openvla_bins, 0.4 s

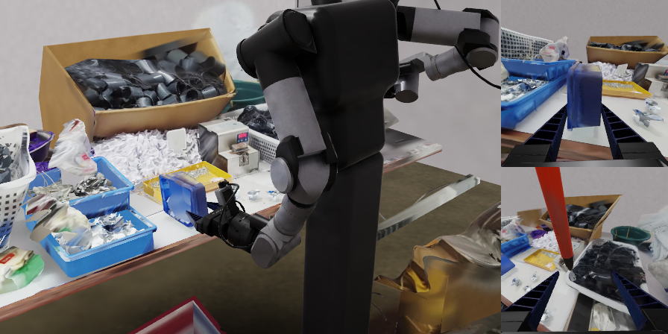R 225 -225 1982, -86 5 51, 46 -33 82, 103. L -144 111 1683, -73 -33 60, 69 -36 63, 61. Camera 816, 0 -92 -38

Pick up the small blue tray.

128 128 128 128 128 128 255 123 136 137 104 114 155 52
